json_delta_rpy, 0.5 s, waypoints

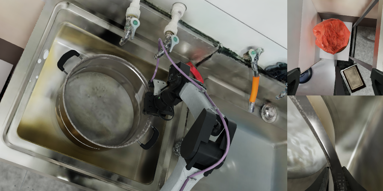R 406 -330 127, -5 -1 -100, 15 -99 0, 14. L 273 355 461, 46 0 -89, 2 -100 1, 90. Camera -71 186 1207, 41 -38 -83, 16 -87 47

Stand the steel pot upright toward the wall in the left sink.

{"right": {"position": {"x": 20.1, "y": -3.8, "z": 1.7}, "rotation": {"roll": 0.2, "pitch": -2.5, "yaw": -3.1}, "grip": 0.00}, "left": {"position": {"x": 0.0, "y": 0.0, "z": 0.1}}}
